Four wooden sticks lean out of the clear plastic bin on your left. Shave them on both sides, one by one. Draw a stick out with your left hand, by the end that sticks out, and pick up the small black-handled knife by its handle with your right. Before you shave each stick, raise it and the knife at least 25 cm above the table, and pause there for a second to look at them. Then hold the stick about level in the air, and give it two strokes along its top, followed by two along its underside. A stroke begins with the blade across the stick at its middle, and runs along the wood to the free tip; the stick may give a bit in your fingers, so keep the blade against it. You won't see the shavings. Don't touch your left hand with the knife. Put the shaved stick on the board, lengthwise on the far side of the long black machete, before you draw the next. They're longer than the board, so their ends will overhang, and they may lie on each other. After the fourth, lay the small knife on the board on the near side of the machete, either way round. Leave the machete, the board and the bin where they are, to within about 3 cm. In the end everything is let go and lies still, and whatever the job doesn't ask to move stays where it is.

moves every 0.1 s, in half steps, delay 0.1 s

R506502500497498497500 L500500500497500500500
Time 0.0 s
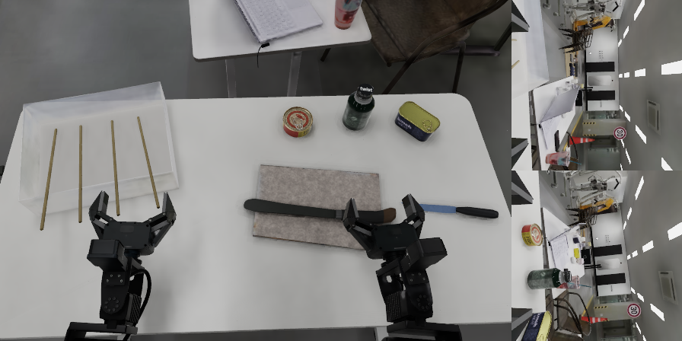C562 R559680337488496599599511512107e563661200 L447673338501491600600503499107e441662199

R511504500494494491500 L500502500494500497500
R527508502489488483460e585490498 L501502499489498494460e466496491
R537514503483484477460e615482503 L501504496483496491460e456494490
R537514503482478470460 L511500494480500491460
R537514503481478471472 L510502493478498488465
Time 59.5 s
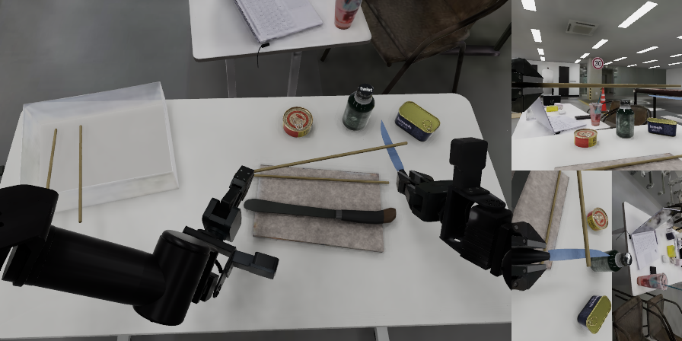C562 R574682343481564574598510516020e611640224 L498675344541499591501600500006e421614282

R420500486503498477490
R421496488504498479490
R421496488504498479490
R421496488504498479490
R420496486506498480490
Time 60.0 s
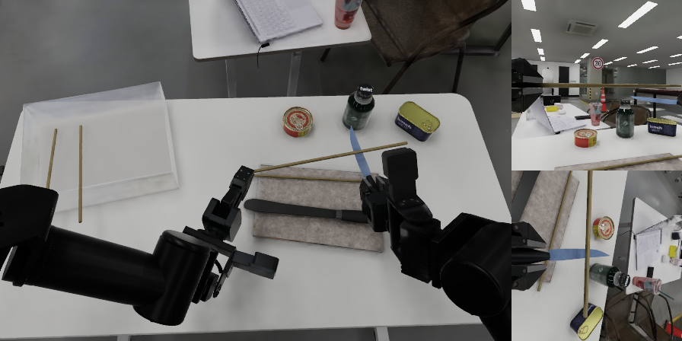C562 R557682340496564577598487516020e602647229 L498675344541499591501600500006e421614282

R427496488504498482490
R434498489503496483490
R446496494503498486490
R456496492502498490490e457518511
R465498495501498493490e465516507
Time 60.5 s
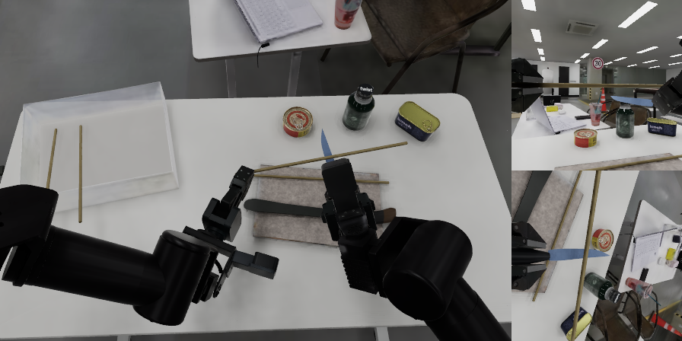C562 R542682337506561579594470516020e591652234 L498675344541499591501600500006e421614282

R475498497501500496490
R480496497
R483496497
R483494497501500499490
R484494496
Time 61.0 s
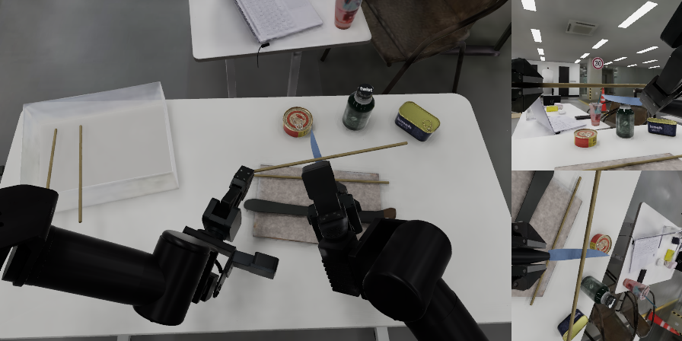C562 R537681337508560579593467515020e586655235 L498675344541499591501600500006e421614282

R483494497
R484494498
R490496498
R494498497
hold
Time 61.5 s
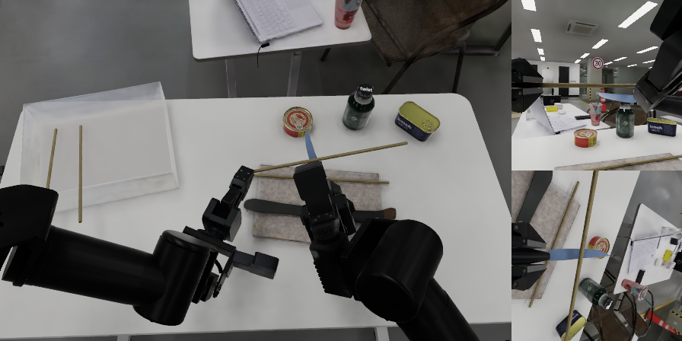C562 R534680336509560580593467515020e583656236 L498675344541499591501600500006e421614282

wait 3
R497490500499498499490
R497478503
R507468510503498500490
R513470510e520488514
R539482512
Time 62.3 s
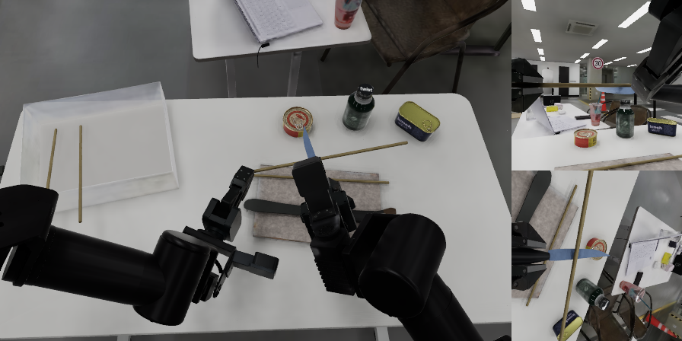C562 R534676336507561579593467517020e583655237 L498675344541499591501600500006e421614282

R563488519
R579490521
R579492518
R579492518
R580492517
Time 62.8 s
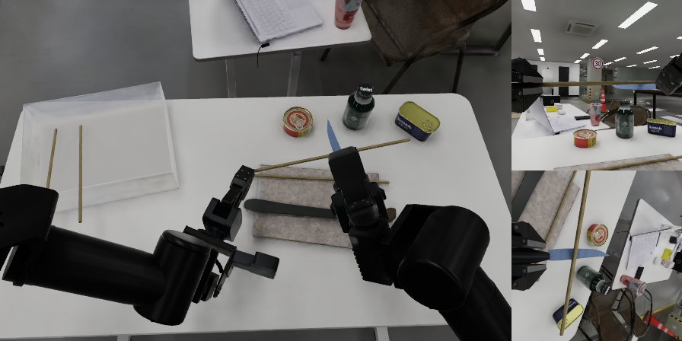C562 R548674340506561579593467518020e595650237 L499675344541499591501600500007e421614282

R582492518
R582494518
R582494518
R583494517
R583492517
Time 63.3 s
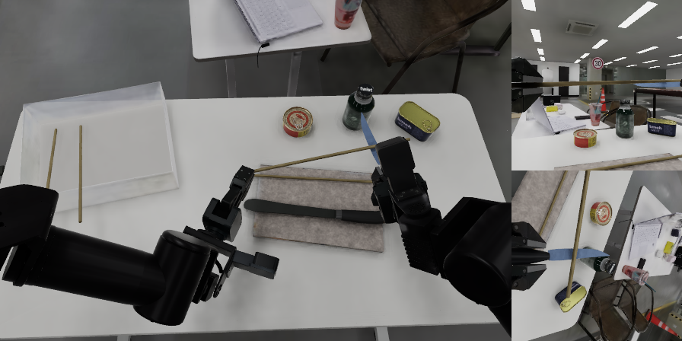C562 R566674343506561579593467518020e607642234 L498675344541499591501600500007e421614282

R583494517
R583494517
R579494515
R559516512
R537538506
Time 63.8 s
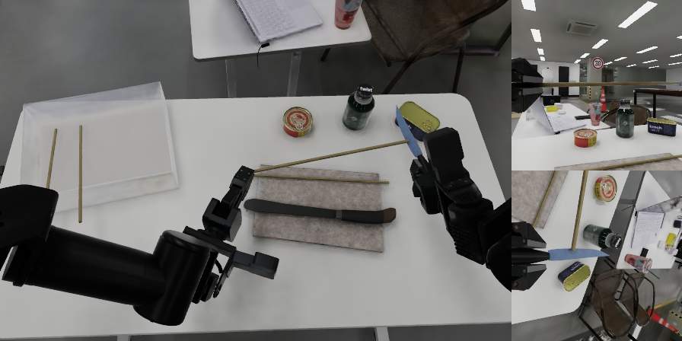C562 R584673347507560580593467517020e615634230 L498675344541499591501600500006e421614282

R497546494
R473536490
R445518489
R431504489
R425498489
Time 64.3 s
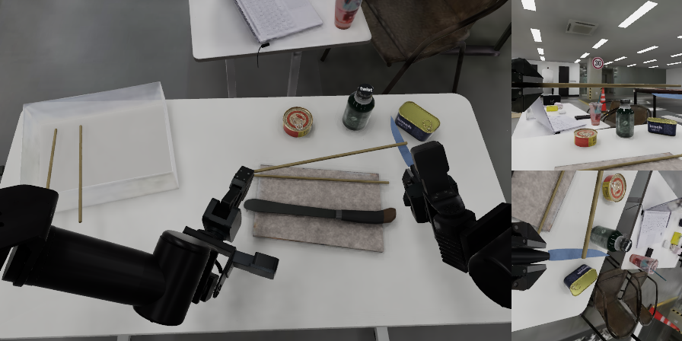C562 R579681346509560579592465516020e613637229 L498675344541500591500600500006e421614282

R427498488
R425498486
R425498489
R425498489
R424498488
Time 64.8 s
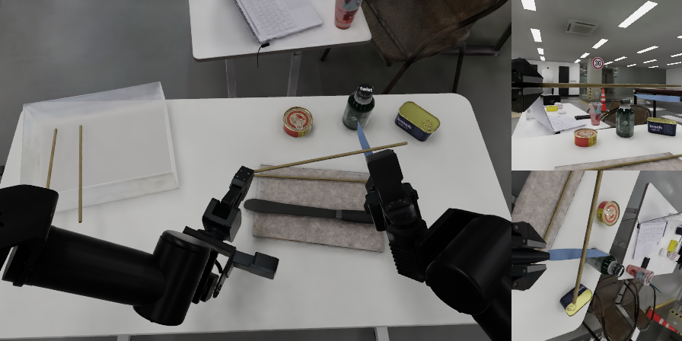C562 R561681342509560580592465516020e603645232 L498675344541500591500600500006e421614282

R425498486
R427498488
R427498488
R427498488
R434488489e443524508
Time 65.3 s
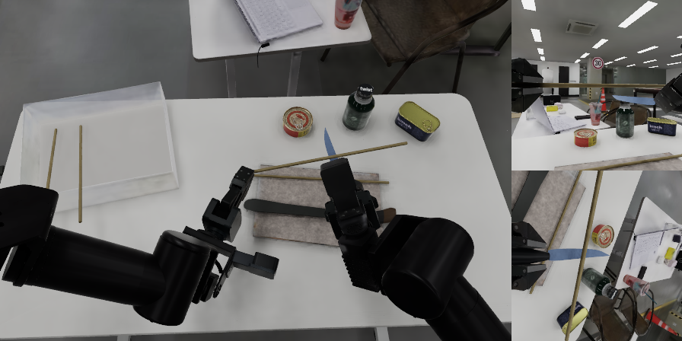C562 R543681338508560580592466516020e592652235 L498675344541500591500600500006e421614282

R442478492e446520511
R466466497
R490462501
R523470509
R541484513
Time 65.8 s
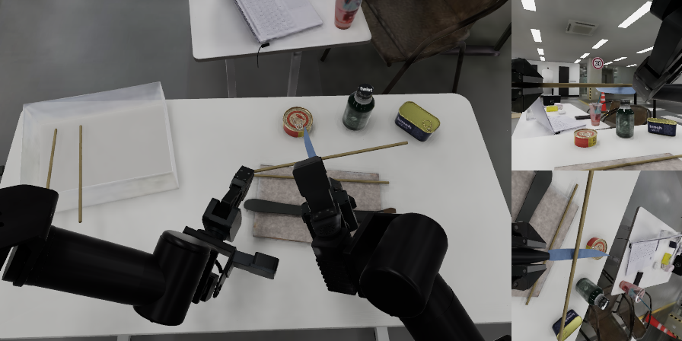C562 R534676336507561579593466518020e584655237 L498675344541499591501600501006e421614282

R566490516e562474501
R579492518e572466497
R585492521
R582492518
R582494518
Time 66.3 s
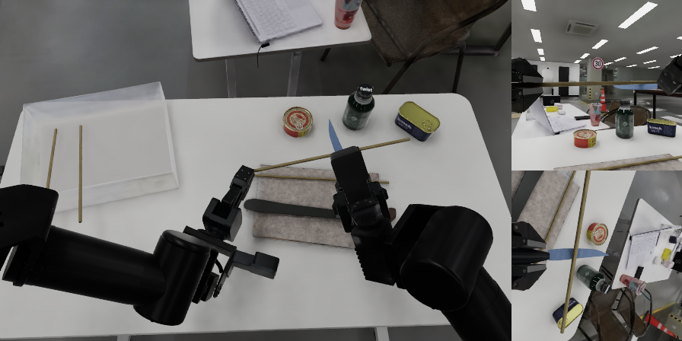C562 R549674340506561579593467518020e596649237 L499675344541499591501600500007e421614282

R582494518
R582494518
R583492517
R583492517
R583494517
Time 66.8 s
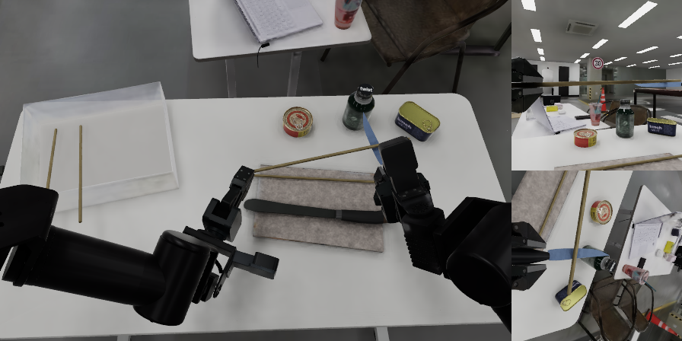C562 R567673343506561579593467518020e608641233 L498675344541499591501600500007e421614282

R582494518
R580494517
R572482514
R565472512501502501490
R532454510501498507490 L501506504494502500490
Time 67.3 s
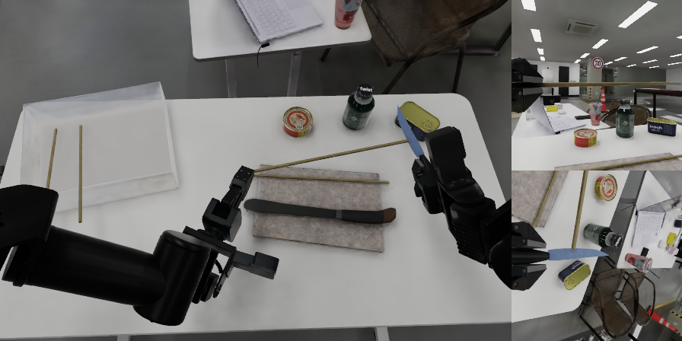C562 R584671347506560579593467517020e616633230 L498675344541500591501600500006e421613282

R508444506501498510490 L503512509489504500494
R473446504507494513490 L501520518479506498495
R452454502510492513490 L501530524470506498495
R438464499508490514490e484520501 L500532531467506498495
R436464501508490514490e482524501 L501536533465508498495
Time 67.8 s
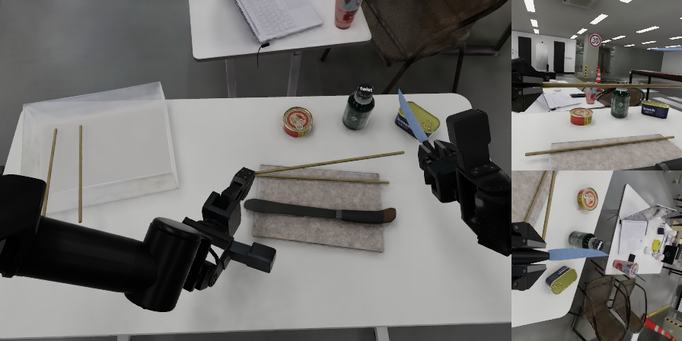C562 R579660347496558582595477521020e618631230 L499683347545518588501598480006e419610283

R438462499510492516490 L498536533465508498495e487488498
R438462499510492516490 L498534533466506497495e489494497
R436462501510490516490 L500534531466506497495
R436462501510490516490 L502536531465508498495
R435464499508490514490 L502534534465508498495
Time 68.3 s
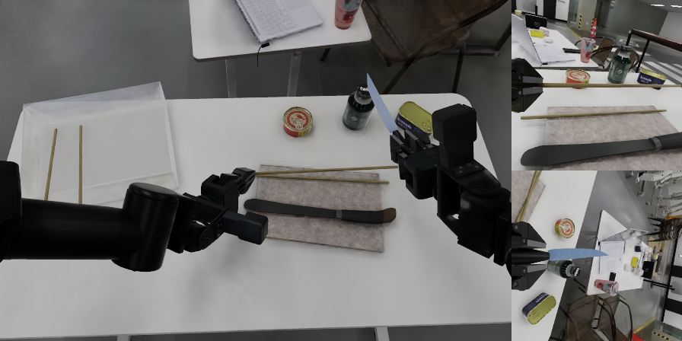C562 R563652347482550585595488528020e613636231 L499695353551546572499584446006e418607283

R434464498508490514490 L505532534466506497495
R435462499510490516490 L504538530466506497495
R438464499510490516490 L505540526466506497494
R460478500506494509490 L501524518480504497494
R472484500504496504490 L504526510486504497494
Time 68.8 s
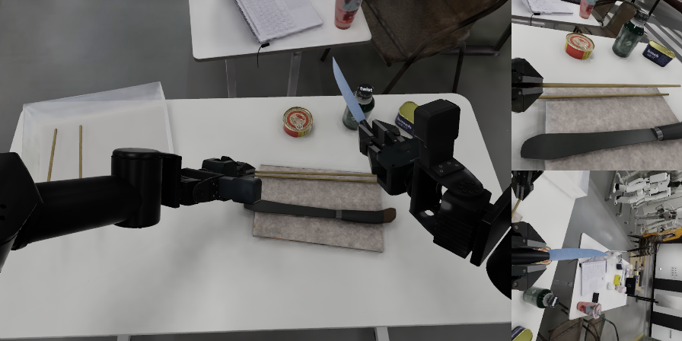C562 R547644346469541586594497535020e609640233 L499704360556565551496563423006e424611284

R476484501504496504490 L506536503482504498494
R476484501504496507490 L504534504483502500494
R484488501503498506490 L504522504490502498494e520534489
R492492500 L506518503496502499494e514532489
R497494500 L506518500496500499494
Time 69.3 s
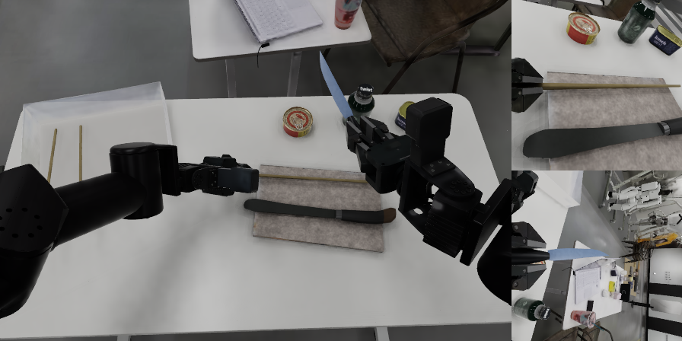C562 R542641346465538586593500538020e607642234 L499711361558571540494553416006e430619282

L507516496
L506514497497500497494
L506514497
L506514500497500500494
L507510499
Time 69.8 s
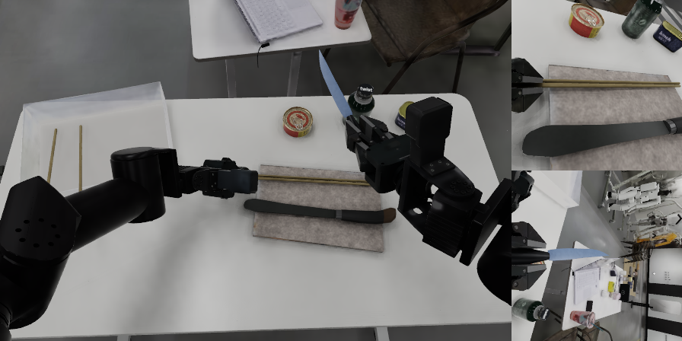C562 R542640346465537586593501538020e607642234 L499715361558572538494551414006e434623281

L506508497
L504504496
L504502496
L504502496
L504502496
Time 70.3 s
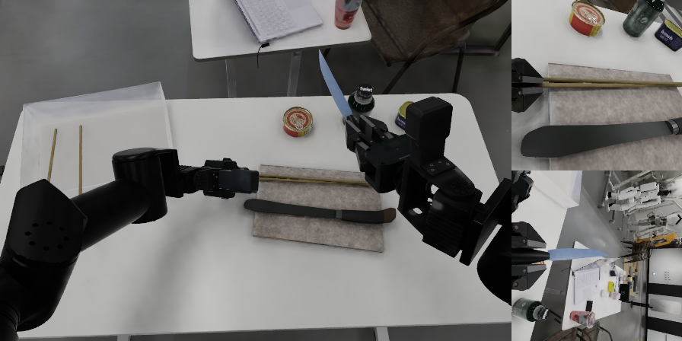C562 R542640346465537586593501538020e607642234 L499716361558572538494550414006e436624280

L504502496
L504502496
hold
hold
hold
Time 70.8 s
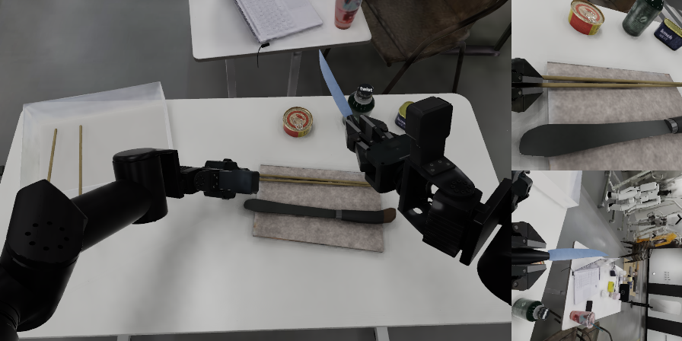C562 R542640346465537586593501538020e607642234 L500717361558572538494550414006e436624280

L500498497500500500514
L501496496500500500512
L497494503501500499509
L494494506
L489488503
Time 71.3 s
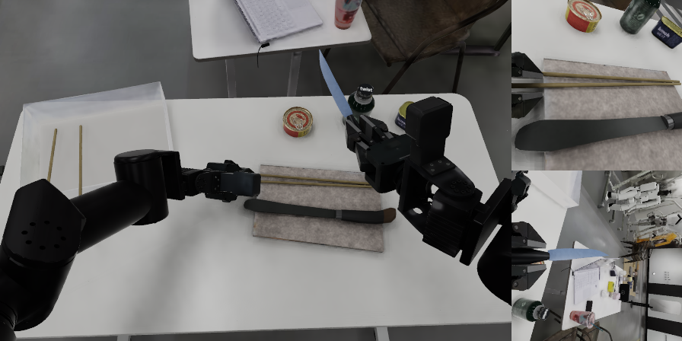C562 R542640346465537586593501538020e607642234 L500717360559572537493550414016e434623281

L487480498
L475460500500496500500
L469446494499494499500
L456422492497484497527
L451406487493472496527
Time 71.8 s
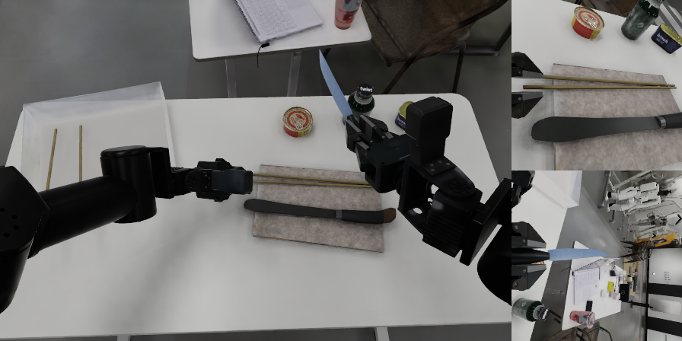C562 R542640346465537586593501538020e607642234 L495709357557572538498548412021e423616281

L449398485492468494518e401438476
L453396487493466493505e411450466
L458416488493468490500
L463436488493472493500
L455462488492468494500
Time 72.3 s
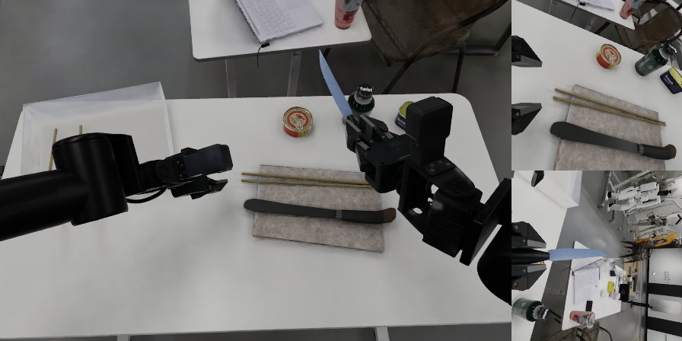C562 R542640346465537586593501538020e607642234 L482689352548574547526540412043e402603276

L453474487493466493500
L446484482492464494500
L448488481489464494500
L448490481490464493500
L448490481490464493500
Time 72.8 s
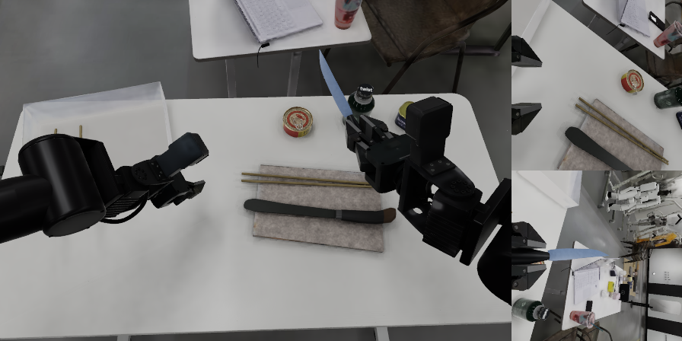C562 R542640346465537586593501538020e607642234 L470685347535577554555530422043e394600269

L446492480489464494500
L446490482492464494500
L446490482490464493500e474510467
L446492480489464494500
L448490481489462494500
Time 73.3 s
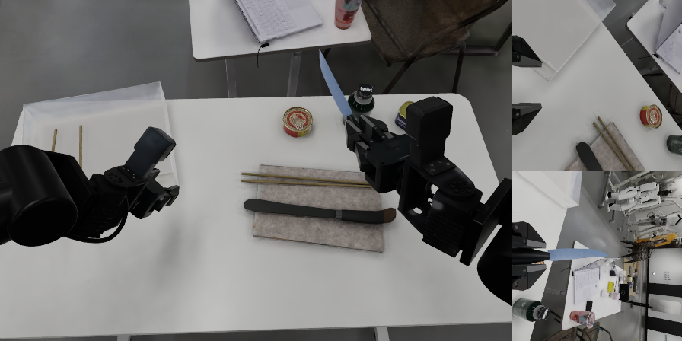C562 R542640346465537586593501538020e607642234 L456683341521581555579519442043e387601262

L446492480490464493500
L444492482492464494500
L442492481489462494500
L446490482489462494500
L445490484492462494500
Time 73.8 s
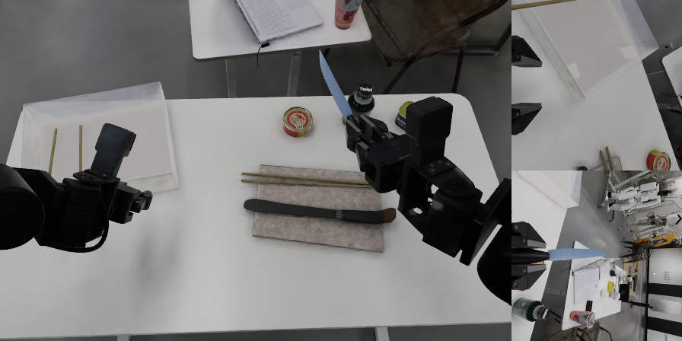C562 R542640346465537586593501538020e607642234 L443682335507586551595510470043e382601255

L446492480492464494500
L445494478489464494500
L445492481489462494500
L445492484492464494500
L465494490496478496500
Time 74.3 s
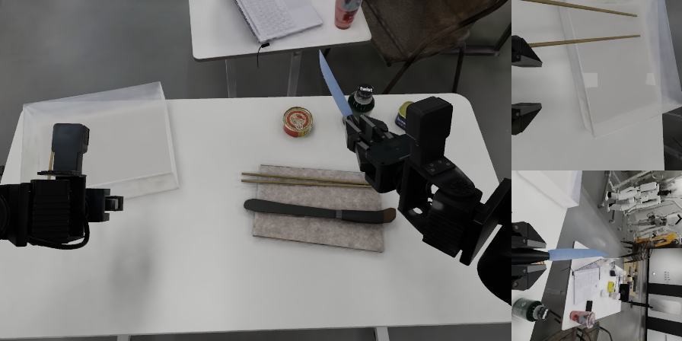C562 R542640346465537586593501538020e607642234 L429680330496590542600503503043e378600249

L470494490496482499500
L469494488494478497500
L469494491494478497500
L475496494496484499500
L479496496497488497500
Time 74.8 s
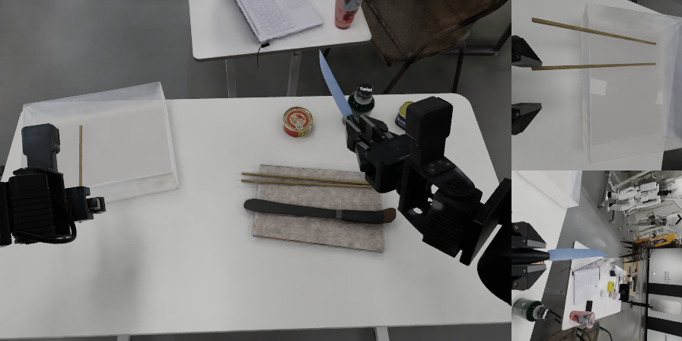C562 R542640346465537586593501538020e607642234 L422679326491593536598501520043e376599245

L479496496497488497500
L480496497497488500500
L480496497497488500500e496508490
L482496496499488499500e497508489
L486500497499492499500
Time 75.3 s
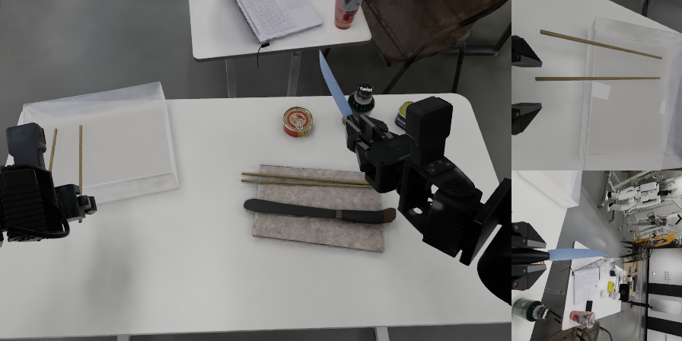C562 R542640346465537586593501538020e607642234 L418679325489594533596501529043e375599243

L492500500
L492498500500496500500
L494498500
L494498500
L496498501
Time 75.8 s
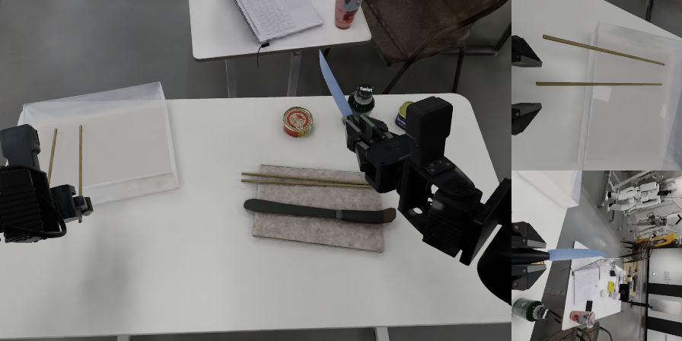C562 R542640346465537586593501538020e607642234 L417679324489594532595500532043e375600242

L496496501
L496496501
L496498501
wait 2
L497510506
L496520510
L497542511499500499491
L496556516497500500491
L494554511497500500493
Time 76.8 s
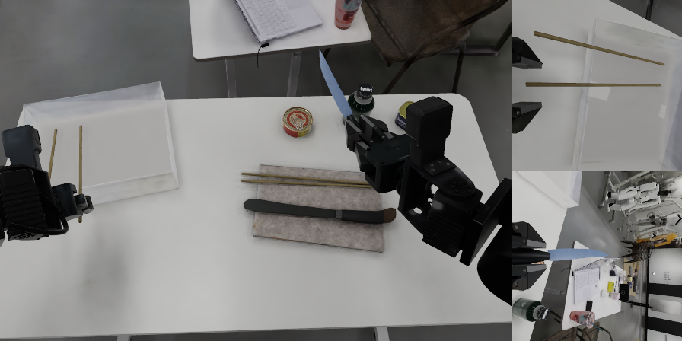C562 R542640346465537586593501538020e607642234 L416684327489594533595500532038e376601244

L497546508
L497532506
L501520501
L500508500500500500466
L501506499500500500466
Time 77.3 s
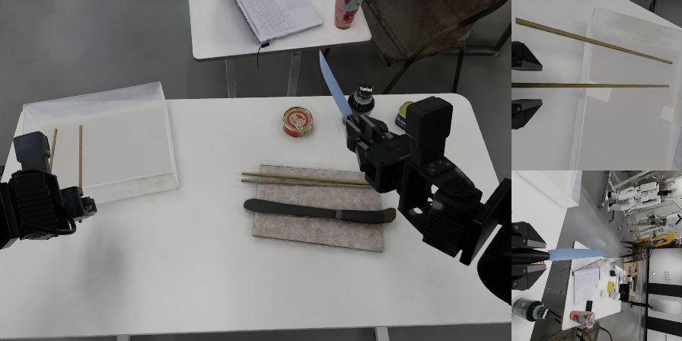C562 R542640346465537586593501538020e607642234 L415692330489594532595500533028e378604247

L501504499499500501479
L501504496499500501495
L501504496500502500495
L501504496500502500495
L501494493504500501495
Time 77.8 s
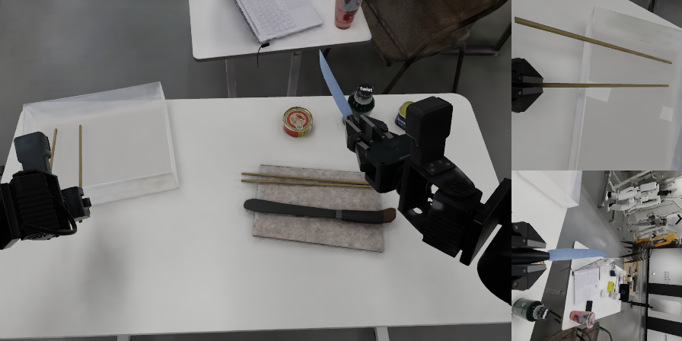C562 R542640346465537586593501538020e607642234 L415692330489594532595500532006e377604246

L503484489508500503495
L506462483520500506495
L510446479530502510495
L523448480524510513495
L531458483517516517495
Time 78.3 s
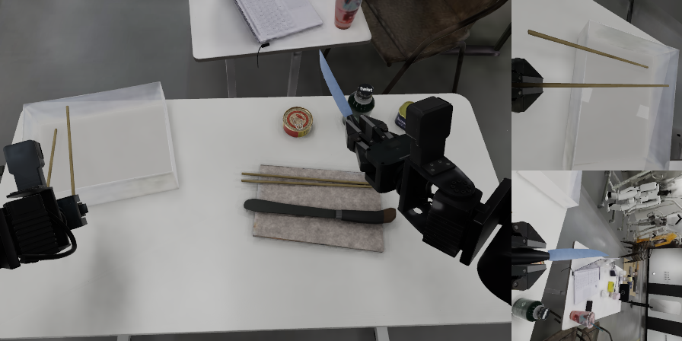C562 R542640346465537586593501538020e607642234 L416683326483587547595502531006e374602240

L540464498510522521495
L545470506503528523495
L552468516501532524495
L549468516501532524495
L551468518504530524495
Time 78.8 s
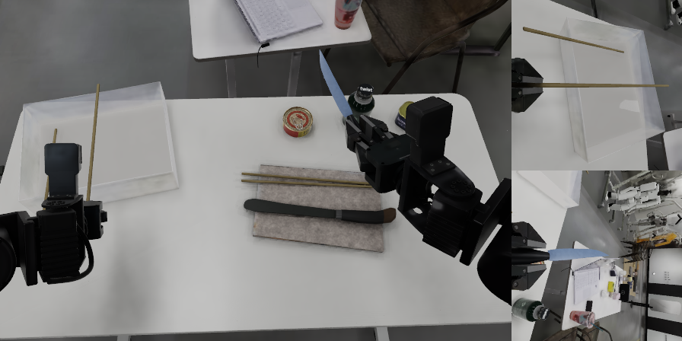C562 R542640346465537586593501538020e607642234 L426676326477580555597521509006e376602244

L549468516507530524495e521510536
L552472513505532523495e521510536
L551474512505530523495
L551472515510530524495
L552472516510530524495
